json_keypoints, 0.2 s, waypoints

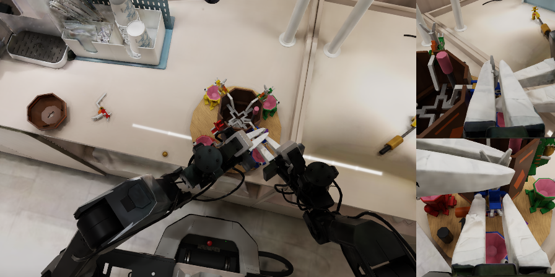R 407 -68 153, 68 66 -31, 70 -72 -1, 15. L 409 -63 196, 70 -69 -17, -71 -71 -5, 10. Camera 164 24 935, 27 5 -96, 17 -99 0
{"right": {"points": [325.5, -148.1, 190.5, 394.7, -56.0, 152.8, 418.9, -80.9, 152.5]}, "left": {"points": [324.5, 20.2, 215.9, 398.4, -73.2, 195.0, 419.3, -52.4, 196.6]}}

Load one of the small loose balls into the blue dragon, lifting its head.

{"right": {"points": [325.6, -148.3, 190.5, 399.8, -61.3, 152.8, 413.8, -75.6, 152.6]}, "left": {"points": [324.5, 20.2, 215.8, 401.8, -69.9, 195.2, 415.9, -55.8, 196.3]}}
